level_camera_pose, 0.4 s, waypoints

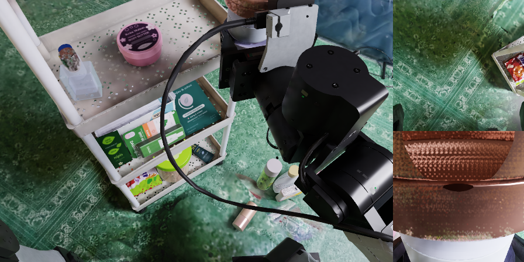R 77 285 319, -22 5 97, 97 -1 22, 76. L -442 456 285, -1 89 46, 100 -2 6, 98. Camera 945, 0 87 49, 100 0 0
R519571330478505597597499522076 L390614321499589546600498506098

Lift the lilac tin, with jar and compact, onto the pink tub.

R482563339440499580580500560066
